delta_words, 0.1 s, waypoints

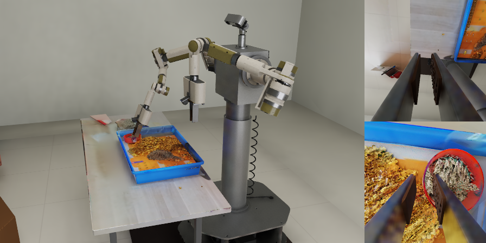R -271 784 1933, -36 92 -16, -42 -1 91, 22. L 49 499 1404, 1 100 -2, -36 2 93, 13. Camera 890, 0 34 94, 100 0 0

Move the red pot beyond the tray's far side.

R left 7 down 17 near 3 tipaway 0 open 1 L right 0 tipaway 0 open 1
